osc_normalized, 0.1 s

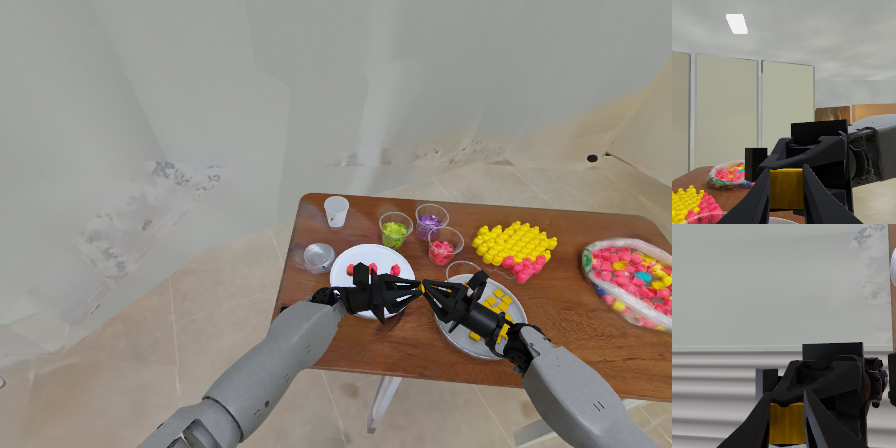R 513 -142 207, 58 81 11, 0 13 -99, 20. L 506 -120 212, -8 -88 46, -100 9 -1, 20. Base. Camera 157 58 819, 66 -2 -75, -2 -100 0

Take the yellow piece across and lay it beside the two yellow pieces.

[0.000, 0.000, 0.000, 0.000, 0.000, 0.000, 0.63, -0.002, 0.006, 0.003, 0.000, 0.000, 0.000, 0.63, 0.000, 0.000, 0.000]
